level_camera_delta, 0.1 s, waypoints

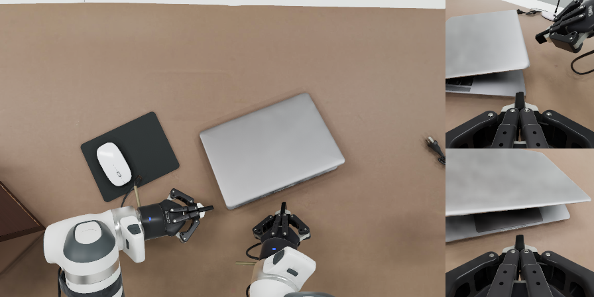R 157 813 -56, 24 70 67, 93 -37 5, 0. L -24 829 -57, 91 38 17, 27 -21 -94, 0. Camera 879, 1 99 11, 100 -1 0

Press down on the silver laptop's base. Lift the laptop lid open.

R499500500499501500500 L501500499500500500499
